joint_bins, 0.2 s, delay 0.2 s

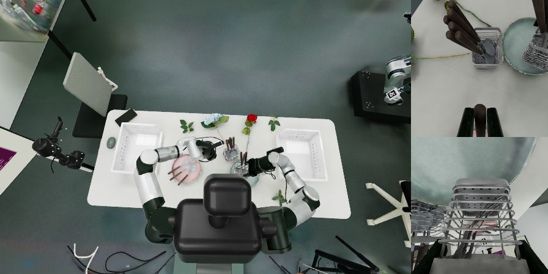R joints -34 -57 33 -78 -105 66 14, 305 -215 141, -9 66 -75, -96 15 25, 78. L joints -90 47 -88 -90 79 35 89, 402 0 202, 17 -47 -87, -92 -38 3, 13. Camera 49 44 1434, 35 0 -94, 1 -100 0

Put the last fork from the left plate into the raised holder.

128 128 128 128 128 128 128 108 143 118 151 111 69 151 67 0
